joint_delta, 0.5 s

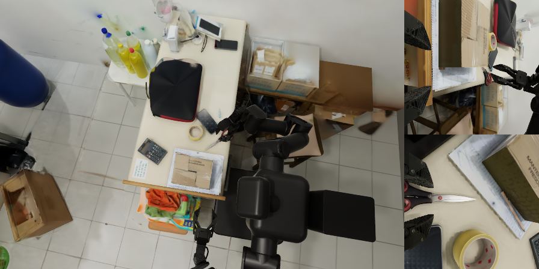R joints 46 -25 -40 -151 15 52 81, 222 -350 46, 33 37 -87, 72 -70 -2, 47. L joints 14 88 -19 -138 43 1 -32, 238 73 106, 0 -88 -47, -100 0 0, 62. Camera 272 34 1415, 4 -27 -96, -99 -16 0

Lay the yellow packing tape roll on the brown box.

R246268597745381384569501 L500500500500500500500501
